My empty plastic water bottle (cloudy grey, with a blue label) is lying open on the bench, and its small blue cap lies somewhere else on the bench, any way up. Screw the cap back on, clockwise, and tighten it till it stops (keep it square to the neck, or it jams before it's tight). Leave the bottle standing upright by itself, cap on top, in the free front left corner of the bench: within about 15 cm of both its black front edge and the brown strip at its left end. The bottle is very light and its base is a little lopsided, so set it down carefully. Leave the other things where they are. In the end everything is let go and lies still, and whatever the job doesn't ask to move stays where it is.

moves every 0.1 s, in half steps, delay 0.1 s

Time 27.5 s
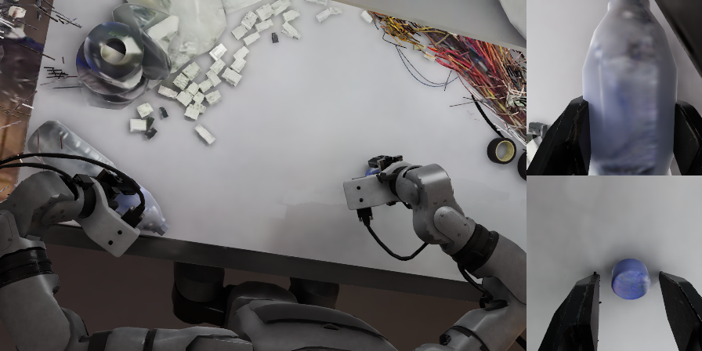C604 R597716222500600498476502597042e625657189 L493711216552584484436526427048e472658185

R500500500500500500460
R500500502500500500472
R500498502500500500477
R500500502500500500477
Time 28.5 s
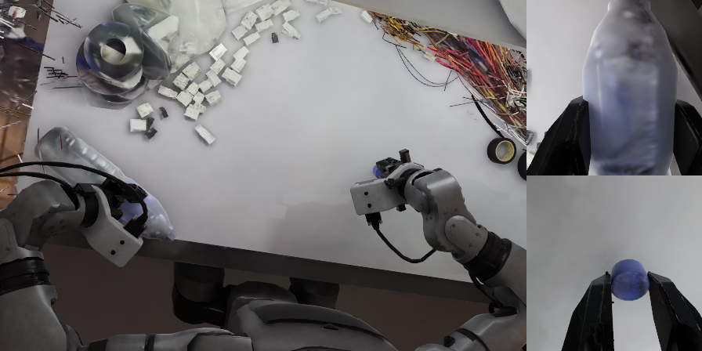C604 R598709226500599513463488592025e628652186 L499704213561578487440534428048e471653182

R494482518535468502490 L571446520520500473490
R493482520537468501490 L576458519518500473490
R493482520537468501490 L579466514514498474490
R492480518535468502490 L581474511513498476490
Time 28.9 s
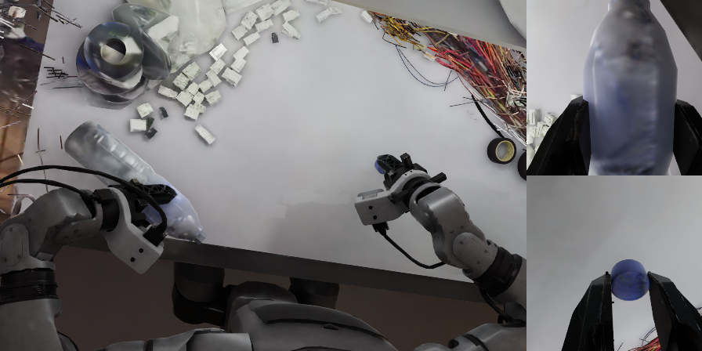C604 R597706228495595531449471581025e630650182 L509697215571570493446549431048e470652180

R494482516535470500490 L583476511513500478490
R491482513535468500490 L581476513513500478490
R490482511535468500490 L580480509511500479490
R489480505533468500490 L577484514509498479490
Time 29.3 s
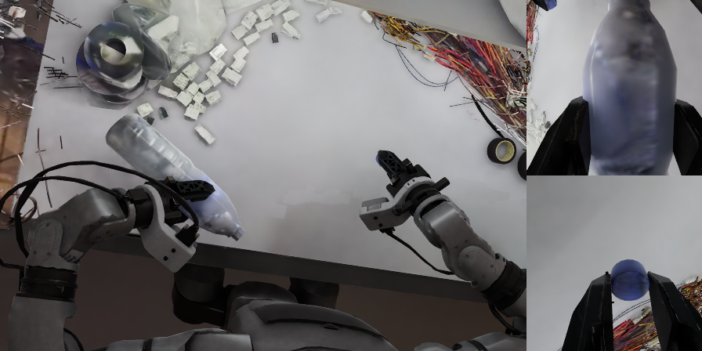C604 R596703231488587548436456563025e632647176 L523693218580560499453561436048e470655180

R487478499533468502490 L576488517508498482490
R484476492533468500490 L572492526506500484490
R481474488533468500490 L571498528505500486490
R475470483535468500490 L568504535501500487490
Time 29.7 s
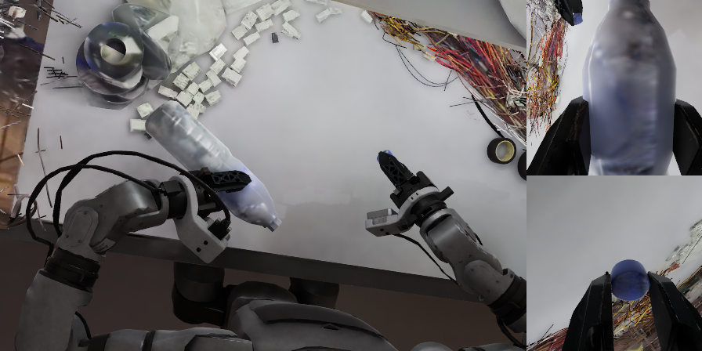C604 R594699232477575562427445541025e633644171 L536689222587550502461570440048e472660184

R474468479533470502490 L565508538500498490490
R474466476533470502490 L562510543500500492490
R473464474533470502490 L558514546501498494490
R473464472535468500490 L559512548502500493490
